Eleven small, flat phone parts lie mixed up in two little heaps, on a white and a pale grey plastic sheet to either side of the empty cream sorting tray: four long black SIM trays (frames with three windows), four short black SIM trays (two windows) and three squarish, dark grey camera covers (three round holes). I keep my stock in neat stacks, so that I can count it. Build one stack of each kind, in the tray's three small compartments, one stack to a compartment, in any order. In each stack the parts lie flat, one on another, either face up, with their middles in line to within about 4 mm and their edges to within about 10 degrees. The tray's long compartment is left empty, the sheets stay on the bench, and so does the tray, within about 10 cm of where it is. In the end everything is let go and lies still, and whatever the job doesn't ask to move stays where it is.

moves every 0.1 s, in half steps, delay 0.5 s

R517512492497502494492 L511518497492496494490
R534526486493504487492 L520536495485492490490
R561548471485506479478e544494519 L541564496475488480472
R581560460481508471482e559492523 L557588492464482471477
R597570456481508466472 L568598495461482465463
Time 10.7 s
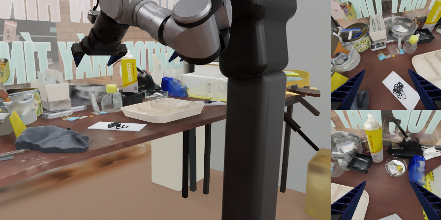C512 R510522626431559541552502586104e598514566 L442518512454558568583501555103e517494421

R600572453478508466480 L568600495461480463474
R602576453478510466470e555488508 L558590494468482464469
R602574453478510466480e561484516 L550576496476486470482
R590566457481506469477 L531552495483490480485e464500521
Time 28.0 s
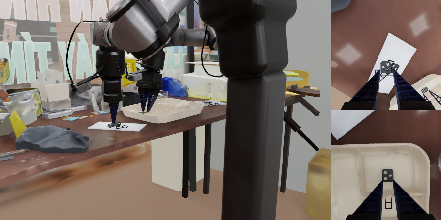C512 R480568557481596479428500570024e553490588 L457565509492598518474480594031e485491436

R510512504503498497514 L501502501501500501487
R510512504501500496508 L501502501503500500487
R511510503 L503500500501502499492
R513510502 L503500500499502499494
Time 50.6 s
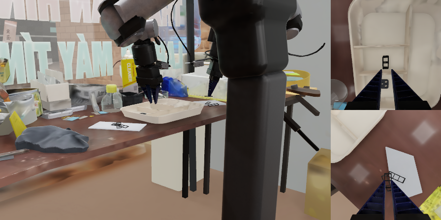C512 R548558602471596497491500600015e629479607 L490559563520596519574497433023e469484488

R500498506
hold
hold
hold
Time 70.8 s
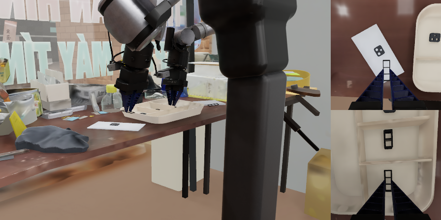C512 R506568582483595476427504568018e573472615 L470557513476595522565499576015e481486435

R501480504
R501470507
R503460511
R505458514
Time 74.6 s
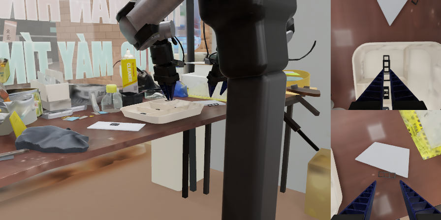C512 R555558599477587543578491561053e619483609 L507560582522595521573498432015e480488506

R500500511507420482488 L501514499
R497498514510422485492e500464508 L501512499e496492504
R501500510510434487491e501480504 L500508497e493490504
R498500510510446490494 L494504497
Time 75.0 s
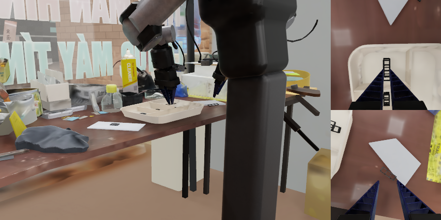C512 R555558600469592523523484596037e622467616 L507565582522596520573497432015e482489507

R498502507507464493495 L496502499500500500514
R499502504506478497500 L499500501499500499508
R501500504503490500500
hold
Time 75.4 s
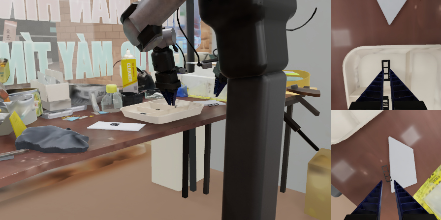C512 R555558601470595512469478592024e622459619 L508567582522596519573497432015e482489507

L503494500
L503492500
L500482500
L496472499e482480498
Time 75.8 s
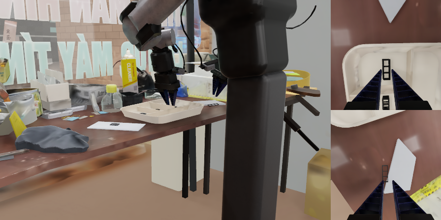C512 R555558602470595511456476586021e622458619 L507567582522596519573497432023e482488508

L490464496e476478495
L487466490
L490474490
L492478494
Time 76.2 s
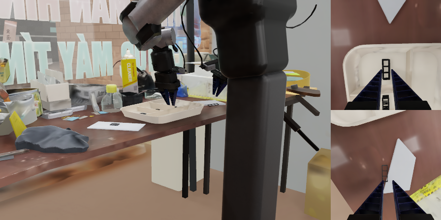C512 R555558602470595511456476586021e622457619 L508566582522596519573496432023e481487508

L494488497
L497496500
hold
hold
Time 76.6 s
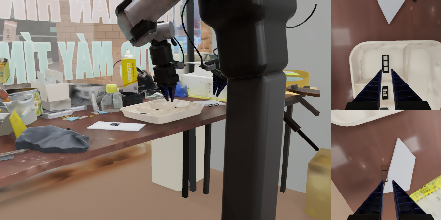C512 R555558602470595511456476586021e622457619 L506559580522596519573496432023e477484506

R494508497 L486492483500496500500
R492516494 L475484466501492501500
R487526490 L454484436501484501500
R487530490500500503500 L443488416500480500500
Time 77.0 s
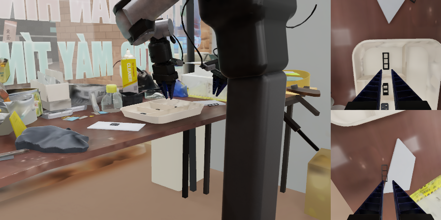C512 R555558602470595511456476586021e621458619 L506558580522596519573496432023e475484504

R490532490 L431494400500478500504
R494532491 L431494397501478501500
R497528494 L431498394500476500505
R499522496 L431498397501476499500e493490378
R500516497 L429502396501476499500e503486380
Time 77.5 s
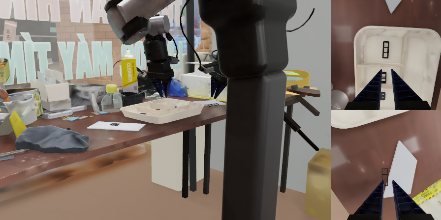C512 R552562601469594512455475586021e620462619 L496555568519596522580498440023e470483492

R500512497 L428504394501476501500
R500508497 L428508394501476501505
R501506496 L429510396500476500505
R500504497499500501488 L438512407499480501500
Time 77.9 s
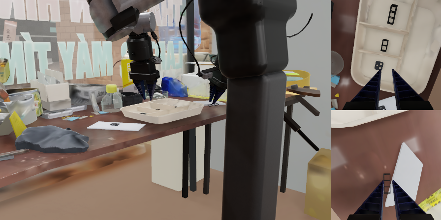C512 R551567600469594511456475586021e619466618 L481554547515596525589498455028e464479468

R500506497499500501488 L447514423499482501500
R503504497500502500493 L465516447500488500500
R503504497499502499495 L475518466500492500500
R503498497499500499495 L490510484e509508489
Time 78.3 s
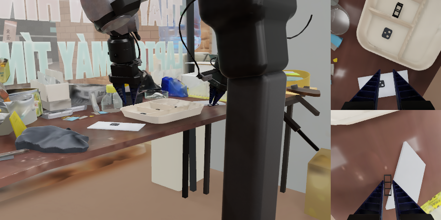C512 R551568601469594511456475586021e619467618 L466555526509595528596499471032e466473447

R503492497499500499495 L494504491e506508494
R504478499499496499504
R500466500496494499500
R500456500490486498500
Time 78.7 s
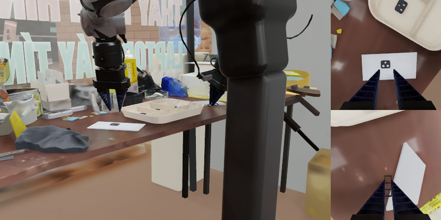C512 R551568600468594511456475586015e619466618 L458558515506595529598500479033e468467438

R500452500484476498500
R500464506486480497500
R498476507492486497500
R499488504496492499500
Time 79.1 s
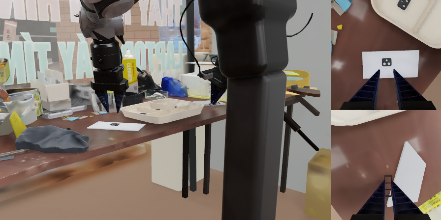C512 R552565600470595508454478586015e619462619 L458558514506595529598500480033e469468437

R500496503
hold
hold
hold
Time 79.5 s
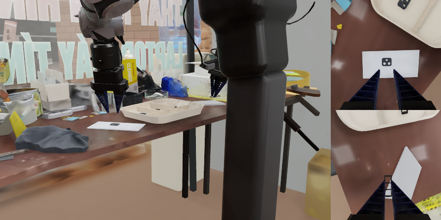C512 R552558599472596494441487580015e621453620 L458558514506596529598500480033e469468437

R483492494499498499500 L501508501
R465484487497496500500 L501516504
R425482472496492501500 L503526506
R406486463493490498500 L504530507
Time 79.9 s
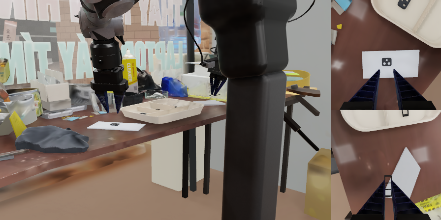C512 R552557600472596494440488579015e619452621 L458558514506596529598500480033e469468437

R387490456492486500500 L503530509
R386496460494488500500 L501528507
R383502457493488498500 L500524503
R383506457493488498500 L500520500
R400508466496490499500e408546475 L500514500
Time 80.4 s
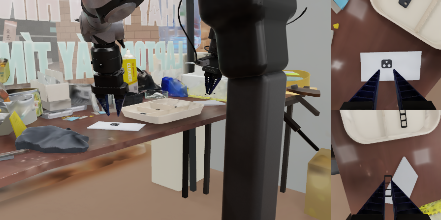C512 R541555594474596488436492577015e610456622 L458563515506596529598500480033e469471438

R418512471496492499500e424540471 L500510500
R445516478496496499500 L500506500
R466516488497496497500 L500504500
R486510494 L500504500500500500489
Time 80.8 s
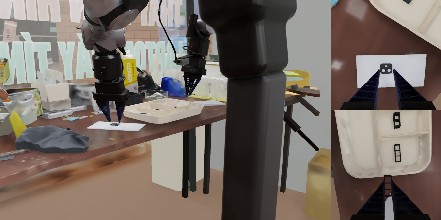C512 R516555584477595481428497570015e588467621 L458568516506595529598500480033e470475440

R494504497 L500502500500500500489
L501502499500500500493
L501502499500500500495
L501496499499500501495
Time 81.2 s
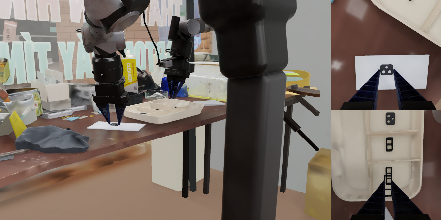C512 R506558581479595478426500567015e578472617 L458569516506595529598500480033e470475440

L501490499497500500494
L501476499500504500504
L500462500500506500500
L501454499501514501500
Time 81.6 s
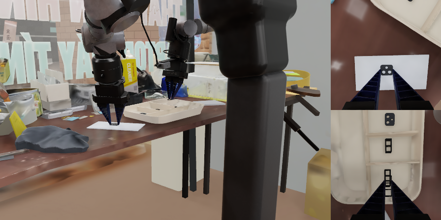C512 R505558581480595477426500567015e576472617 L458569517506595530598500480028e470475440

L503452500501520501500
L501462499501518501500
L501472501501514501500
L500486500500506500500
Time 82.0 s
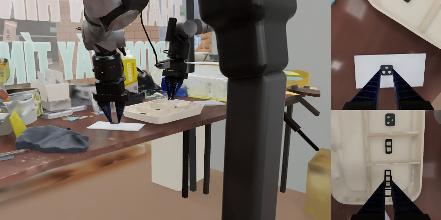C512 R505558580480595477426500567015e576472616 L459565516507596528598499479028e469473439

L497492503
L497496503
L497496503
L499496501
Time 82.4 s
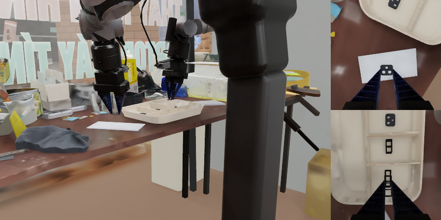C512 R505558580480595477426500567015e576472616 L460558515510596528594499467028e468469438

hold
hold
hold
hold
R499506499
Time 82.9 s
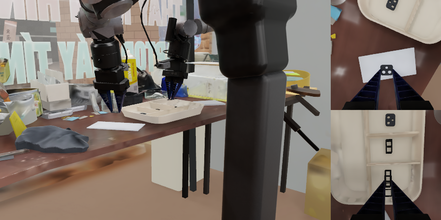C512 R505558580480595477426500567015e576472616 L460557515511596528594499466028e468468438

R499512499
R497518497
R497524497
R499526496
R500524497
R501520499
R500516500
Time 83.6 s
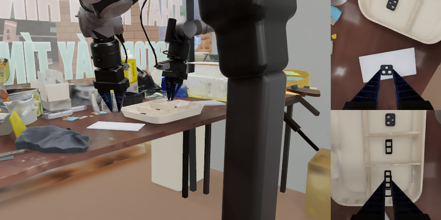C512 R505560580480595477426500567015e575473616 L460557515510596528594500466028e468468438

R500512500
R501510499
R503508500
R501506499
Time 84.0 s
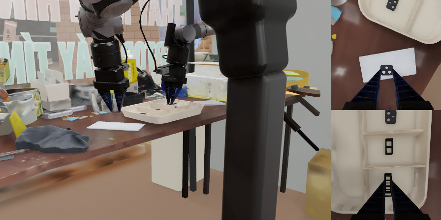C512 R504564579480595477426500567015e575475615 L460557515510596528594500466028e468468438

R500502500500502500514
R500500500500502500508
hold
hold
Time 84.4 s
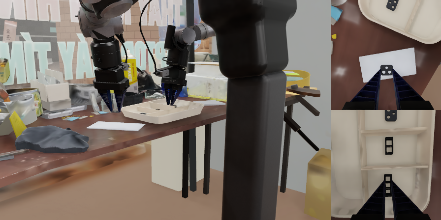C512 R505566579480595477426500567015e575476614 L460557515510596528594500466028e468468438

R500496500
R500492500
R503482503
R501472507
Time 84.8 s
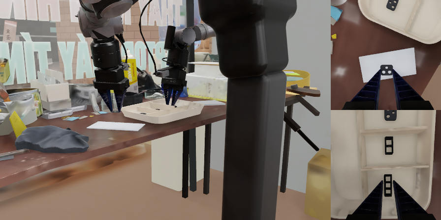C512 R504566579480595478426500567023e575476614 L460557515510596528594500466028e468468438

R503466511
R507464513
R507470513
R503478511
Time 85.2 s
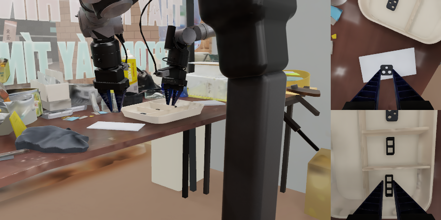C512 R505565579480595477426501567023e575476615 L460557515510596528594500466028e468468438

R501488507
R500494506
hold
R499498504
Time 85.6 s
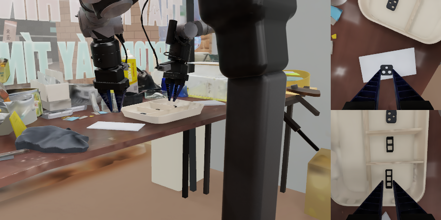C512 R507559581480595477426501567023e577473616 L460557515510596528594500466028e468468438

R497498503
hold
hold
hold
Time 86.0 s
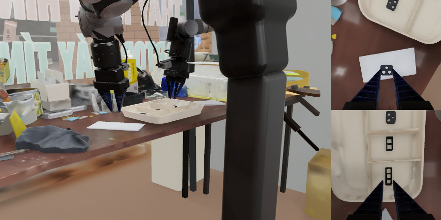C512 R507558581480595477426500567023e578472617 L460557515510596528594500466028e468468438

hold
R514496512500512500500 L507492516500488500500
R527492522500522500500 L515484530500476500500
R552486536500540500506 L530484560503458500500
R566480545500554500506 L540488576503440500500
R580478553500560500510 L552494588503434500500
R580476553500562500506 L554498590503432500500
R581476555500564500509 L555504591503432500500
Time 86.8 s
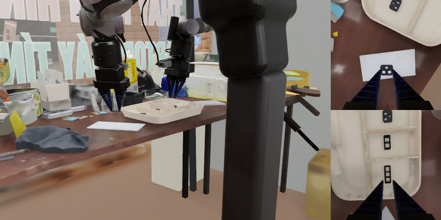C512 R510556585477595481436500577024e584470619 L461555519506596528598500481028e468471442

R581476555499566501506e592472497 L554508590500430500500
R571480545499554501507e578474491 L548514576500440500500e539566609
R560484539499546499500 L539516563500452500500
R538490525500530500500 L523520539499468499500
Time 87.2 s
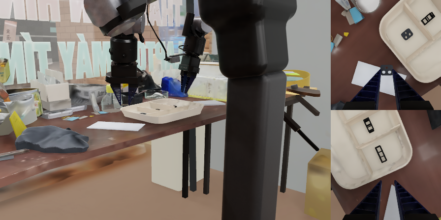C512 R524552596472596492470500596033e598465622 L468554534492595529597500526028e469482453

R525494515500518500500 L517518526500480500500
R513498502500508500500 L504514507499490501500
R504500501 L507506504e496494507
Le491492503
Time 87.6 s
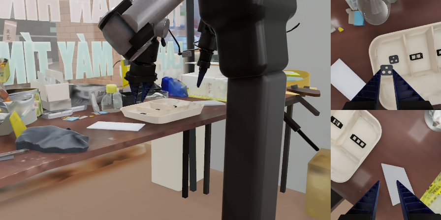C512 R539547607471595504515500599042e614459621 L478556551479595523574500568028e475496473

hold
L501504499
hold
L500508500
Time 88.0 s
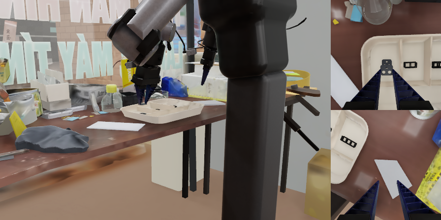C512 R541547609471595506520500598042e617456621 L479558553478595521569500572028e478498478

L499514501
L497522500501500501500
L497526500503500503500
L500528500e496496496
L500526500e494494497
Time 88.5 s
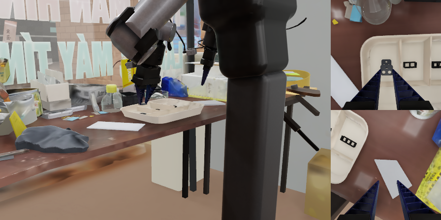C512 R541547609471595506520500598042e617456621 L479558554478595521569500572028e477497478

L497520497
L499514499
L500512497
L501510499
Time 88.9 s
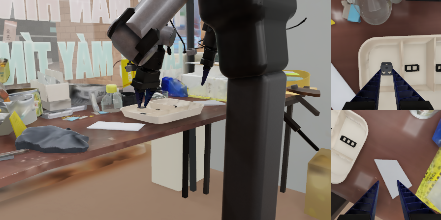C512 R541547609471595506520500598042e617456621 L479564554477594523569500572028e478498477

L501508499
L501506499
L503504500500500500514
L503502500500500500508
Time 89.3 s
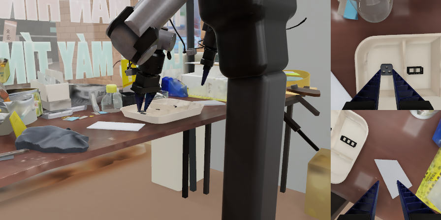C512 R541547609471595506520500598042e617456621 L478566554476594523569500572028e478498477

hold
L504500499
L503496500e490492501
L503492500e489490503
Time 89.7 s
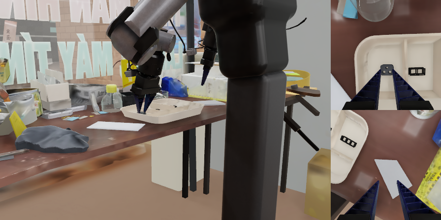C512 R541547609471595506520500598042e617456621 L478567554476594523569500572031e478498477

L497480500
L501472499
L504464496
L506460494
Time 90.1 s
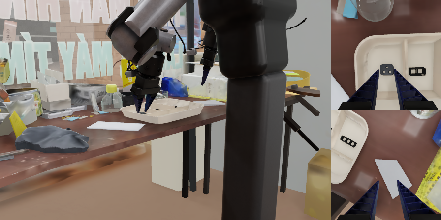C512 R541547609471595506520500598042e617456621 L479567554476595522569500573036e477497477

L506468494
L504476496
L501488499e486484500
L499494501e487486501
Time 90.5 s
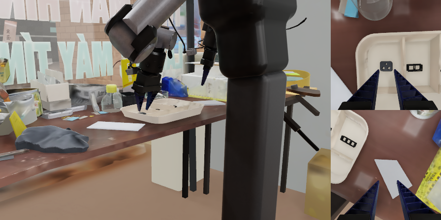C512 R541547609471595506520500598042e617456621 L480562552476595522569500572036e476496477

L496496501
hold
hold
hold
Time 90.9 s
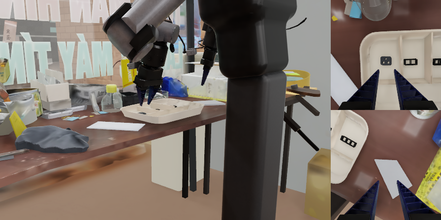C512 R541547609471595506520500598042e617456621 L481558552477595522569500573036e475495477

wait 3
L509488492
L519478482
L536460468501502501505
L547446454500500500505
L549446458501502499506e477474500
L542454465e472466505
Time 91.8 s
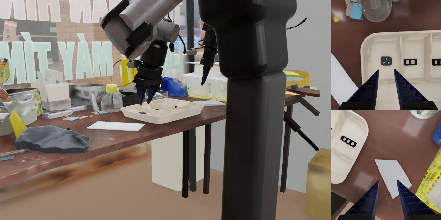C512 R541547609471595506520500598042e617456621 L481557551476594522569500572036e473493477

L524468476
L519480485
L506490492e489484508
L503496497e489484508
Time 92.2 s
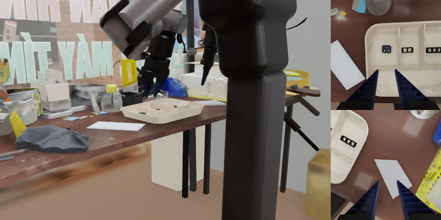C512 R541547609471595506520500598042e617456621 L489548543476595523568500573041e472492476

hold
hold
hold
hold
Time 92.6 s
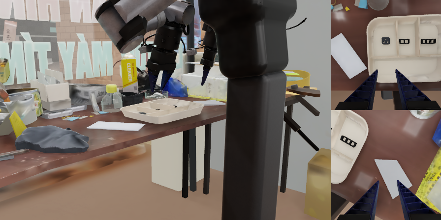C512 R541547609471595506520500598042e617456621 L493543539476594523569500572043e469488476

hold
hold
hold
hold
